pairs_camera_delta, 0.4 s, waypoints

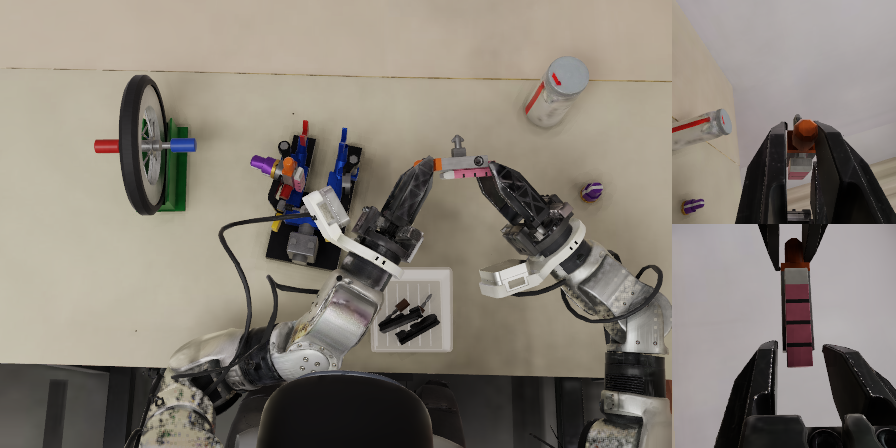R 158 -54 757, -70 -70 -15, 21 0 -98, 26. L 86 -56 744, 50 -86 10, 19 -1 -98, 12. Camera 938, 0 -25 -97

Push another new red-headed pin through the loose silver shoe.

R: position x=+33 y=+3 z=+14 rotation rx=-6.3 ry=-3.3 rz=+2.3 grip=+1 | L: position x=-1 y=+0 z=+0 rotation rx=+2.8 ry=-1.1 rz=+1.2 grip=-12
